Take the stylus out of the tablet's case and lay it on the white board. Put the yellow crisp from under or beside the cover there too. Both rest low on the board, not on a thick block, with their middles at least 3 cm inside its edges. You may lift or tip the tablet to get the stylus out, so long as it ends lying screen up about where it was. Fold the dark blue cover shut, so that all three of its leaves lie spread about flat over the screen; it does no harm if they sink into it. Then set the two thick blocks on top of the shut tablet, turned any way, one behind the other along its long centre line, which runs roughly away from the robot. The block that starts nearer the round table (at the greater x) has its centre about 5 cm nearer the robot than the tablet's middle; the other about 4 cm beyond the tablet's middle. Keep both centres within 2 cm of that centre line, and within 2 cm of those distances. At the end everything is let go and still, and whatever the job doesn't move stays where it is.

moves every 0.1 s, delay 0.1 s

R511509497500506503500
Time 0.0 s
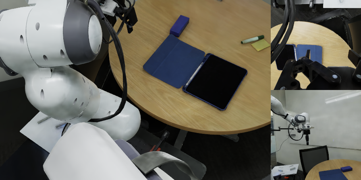C554 R483708467513599493418515556088e455607359

R522519494500513506500
R525521493500514507500
R531526494501517509500
R532529494501519511500
R527525496501517509500
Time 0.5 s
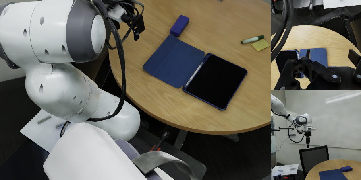C554 R492715464505599491427510567088e458606362

R529526496501518510500
R530527496501520510500
R527524497501518509500
R530526496501519509500
R531528496501520509500
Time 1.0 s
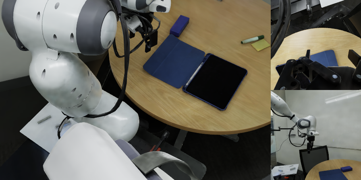C554 R502724461491599491442502581088e464605369

R527524497501517508500
R530527496501518509500
R532528496501520510500
R529524497501517509500
R532525497501518509500
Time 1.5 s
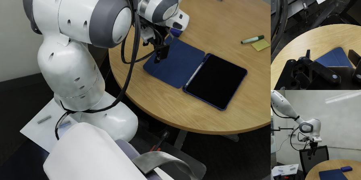C554 R512734457479598494462497593088e471605376

R534526499501518510500
R531522501502516508500
R535524501502517509500
R537527500502518510500
R533523501501515509500
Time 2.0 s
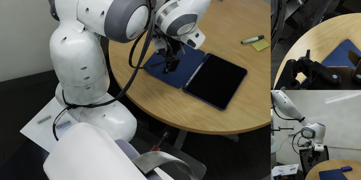C554 R522743454469595501484494599088e481606383

R537526500501516509500
R538528500501517510500
R534524501502515509500
R537526500502516509500
R539528499502518510500
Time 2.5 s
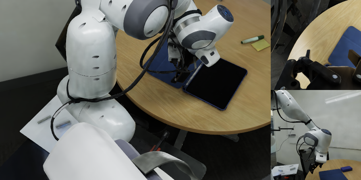C554 R532751451460592507504494600088e491610390

R534523500502515509500
R534528500501517510500
R533531500501518511500
R527525502502515510500
R520532505502516510500
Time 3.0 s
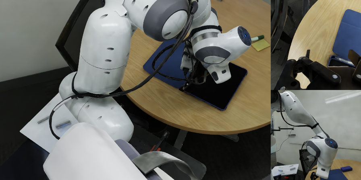C554 R543762449454587518529495596088e504616396

R513535508502516510500
R509533510502514509500
R504531511502512508500
R502526512502509506500
R501522513502508504500
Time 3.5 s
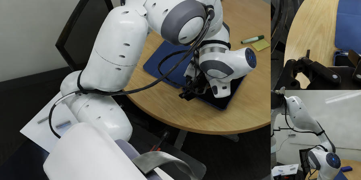C554 R544773450448582526545500589088e513624400

R501518512502506503500
R502514511502505502500
R503511510502505501500
R504510509502504501500
R504509509502504501500
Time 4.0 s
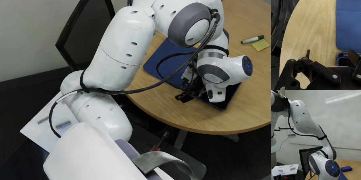C554 R542779452447580529550501587088e517627403

R504510509502504501500
R504510509502504501500
R505508508502503500500
R506505507502503500500
R506503506502502499500
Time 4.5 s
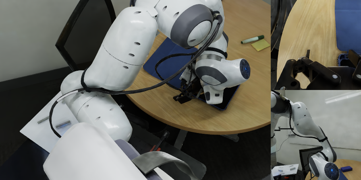C554 R541781453447579530552502585088e518629404

R507501506503502499500
R507501505503502499500
R506501505
R506501504
R506501504
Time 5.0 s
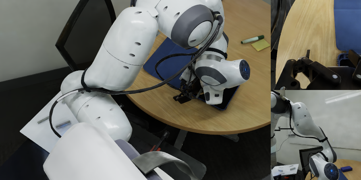C554 R541782453447579531553502585088e518629404

R505501504
R505501504
R504501504
R504501504
R504501504
R504501503
R504501503
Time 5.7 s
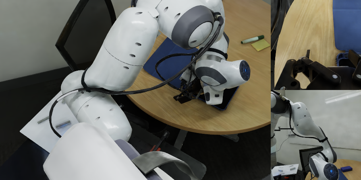C554 R542782454448579532553501585088e519629403

R503501502
R502500502
R501500501
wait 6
R499502501
R497505502
R495507502500501500500
R495506501
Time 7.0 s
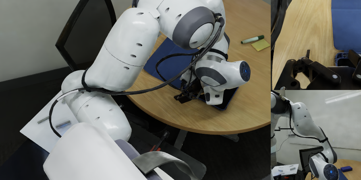C554 R542782454448579534554500584088e519630403

R496504500
R497502498
R498500498
R499500498
R498500498
R498499498
R498499498
R498499498
R498499498
R498499498
R498499498
R498499498
R498499498
R498501498
R498502498
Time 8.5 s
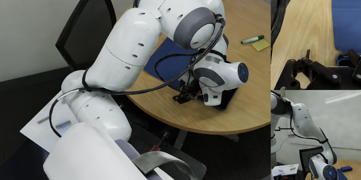C554 R541784455448579534554500584088e520631404

R499503498
R499505499
R500506500
R500508500
R500506500
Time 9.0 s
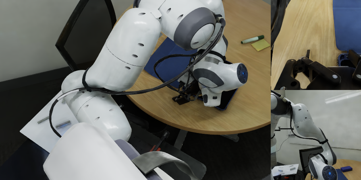C554 R541785454448579534554500584088e520631404

R500505501
R501503502
R501503502
R501503502
R501503502
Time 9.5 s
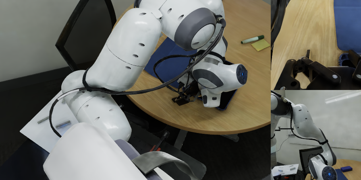C554 R540785454448579534554500584088e520631404

R501503501
R501503501
R501503501
R501503501
R501503501
R501502501
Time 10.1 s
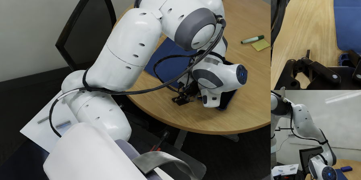C554 R540785454448579534554500584088e521632404

R501502501
R501502501
R504502505499500501500
R506502509
R508502512
R509502514497501502500
R511502517496501502500
R513501519496500503500
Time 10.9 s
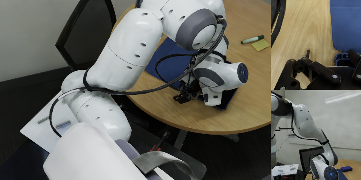C554 R543785457449579535555499583088e521633405

R514501521495499503500
R514501522495499503500
R514502522494499503500
R514502521494499503500
R512503518495499503500
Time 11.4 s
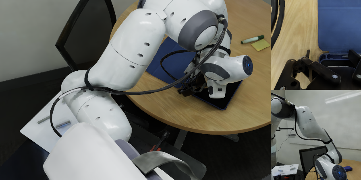C554 R548785466448578534556501583088e523636407

R511504515495499502500
R509504512495499502500
R509504510495499502500
R509492509495497501500
R510479509495496500500
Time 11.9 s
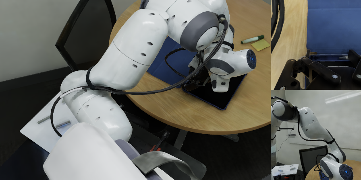C554 R551784471447578534556501583088e524639410

R514474511495489496494
R517472514495483493494
R519473515495478491491
R520476515494476490500
R520480514494475489492
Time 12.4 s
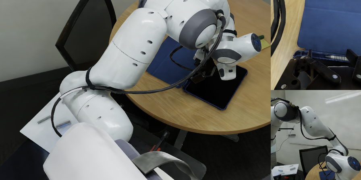C554 R557778478449583524539498592077e522639412

R522483513494474489500
R522487513495474489492
R522490512496473489495
R522492512497473489492
R522492511498472489500
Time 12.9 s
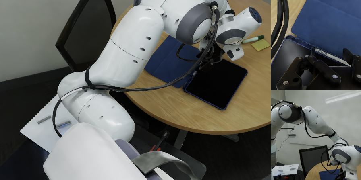C554 R564774486458590509509495599067e520641417

R521492511498472489493
R520492510499472489500
R518493510500473489492
R518494510501473489500
R518495511502473488492
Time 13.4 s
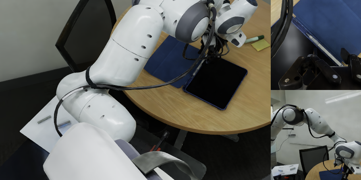C554 R569773491468595500476492597056e519644420

R517496512502473488500
R515497513503472488493
R514497514504472488500
R513497514505473489494
R512497513505473489500
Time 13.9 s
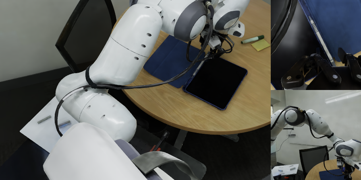C554 R573774497480598500446489583047e518645422

R512497512505473489494
R511498511505473489500
R509502509504476491493
R506505506503480492500
R505507504502484494500
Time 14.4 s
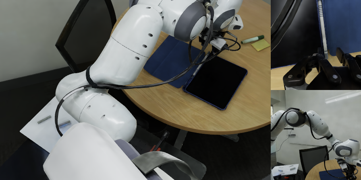C554 R576776502489599504424490565038e518646423

R505504501500488495500
R504503499499492496500
R505502498499495497500
R505502499499497497500
R505503499499498497500
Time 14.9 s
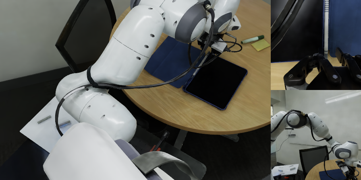C554 R576780503492600505418491556037e519649424

R505503499499498498500
R505500499499498498500
R505497499499498498500
R505494500499498498500
R505493500499498498500
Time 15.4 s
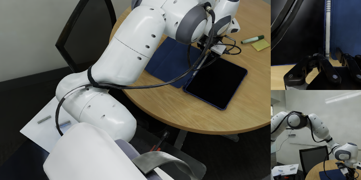C554 R576783503492600505418491556037e519650425

R505493500499497498500
R505493500499497498500
R505493500499498498500
R505493500498498498500
R505493500498498497500
R505493500498498497500
R505493500498498498500
R505493500499498498500
R505493500499498498500
R505494499499499498500
R505496497
R505499497499500498493
R504502497498499498493
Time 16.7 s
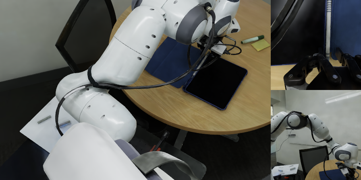C554 R576783503492600505418491556036e519650425

R503502498498499498490
R502502499498499498495
R502502499
R501502499
R501502499
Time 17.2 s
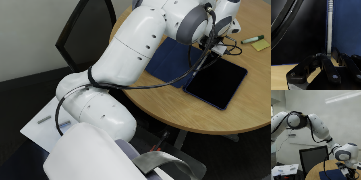C554 R577783503492600505418491556025e520650424

R501502499
R501502499
R501502499
R501502499
R501502499
R501502499
R501502499
R501501499
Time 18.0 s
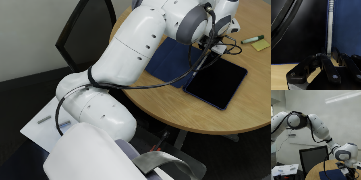C554 R577783503494600504417493555025e519650425

R501501499
R501501499
R501501499
R501501499
R501501499
R501501499
R501501499500500500491
R501501499500500500491
R501501499500500500494
R498501501
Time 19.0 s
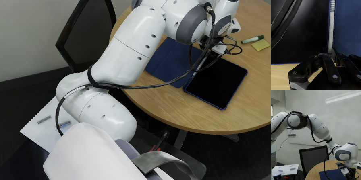C554 R578783502494600504417493556016e519650425

R498501501
hold
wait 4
R499501500500500500484
R499501500500500500484
R498501501500500500487
